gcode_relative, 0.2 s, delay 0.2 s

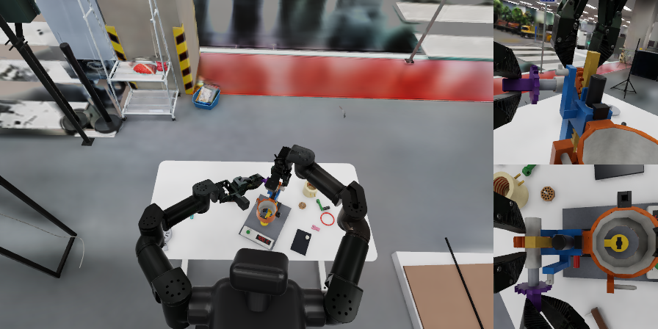R 573 -129 239, 12 -6 -99, 46 89 0, 26. L 606 -46 215, 51 -79 -34, -35 17 -92, 16. Camera -109 45 1399, 56 -1 -83, 2 -100 2

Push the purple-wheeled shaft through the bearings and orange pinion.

T1 G91 G1 X0.0 Y0.0 Z0.0 A0.0 B0.0 C0.0 S25.8
T2 G91 G1 X-1.8 Y-4.3 Z-0.2 A0.0 B0.0 C0.0 S0.0
